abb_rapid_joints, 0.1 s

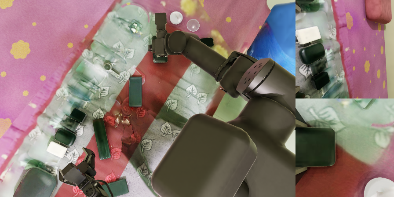R joints -9 -17 0 -64 -72 35 -52, 386 -371 11, 16 -20 -97, -77 -63 0, 64. L joints 27 14 -4 -112 8 23 1, 369 224 145, 82 -11 -56, -15 -99 -2, 107. Camera 155 28 1224, 11 -15 -98, -80 -60 0
T_ROB_R: MoveAbsJ [-9.3,-16.7,-0.1,-64.2,-71.9,35.1,-52.0], vmax, fine, tool0;
T_ROB_R: g_MoveTo 63.8;
T_ROB_L: MoveAbsJ [27.0,14.2,-4.1,-111.6,8.1,22.9,0.8], vmax, fine, tool0;
T_ROB_L: g_MoveTo 106.6;

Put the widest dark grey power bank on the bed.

T_ROB_R: MoveAbsJ [-9.1,-16.7,-0.1,-64.5,-72.0,35.1,-52.2], vmax, fine, tool0;
T_ROB_R: g_MoveTo 50.3;
